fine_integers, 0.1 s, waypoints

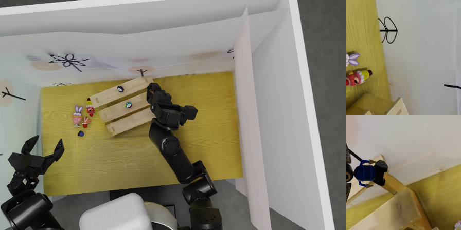R 532 -82 224, 59 32 -74, -79 39 -47, 23. L 375 340 236, 79 -21 -58, -24 -97 2, 92. Camera 273 -161 1349, 12 -1 -99, -10 -99 -1
53236,-8197,22380,-14256,19423,-1340,2320,37499,34040,23566,26644,-3158,13775,9240

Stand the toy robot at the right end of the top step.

54670,-7517,23240,-13268,19613,127,0,37499,34040,23566,26644,-3158,13775,9240
